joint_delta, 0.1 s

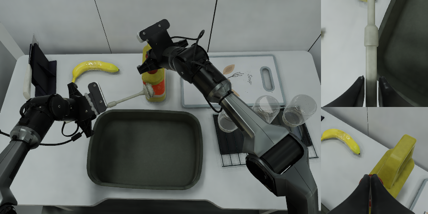R joints 40 125 -122 -2 43 1, 480 72 257, 60 47 -64, 61 -79 0, 0. L joints -4 84 -56 -14 41 73, 344 242 165, 42 -18 -89, -86 -39 -33, 15. Camera -5 0 869, 46 6 -89, 3 -100 -5

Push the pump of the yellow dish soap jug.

R499504507500504499500 L501497489495501503485
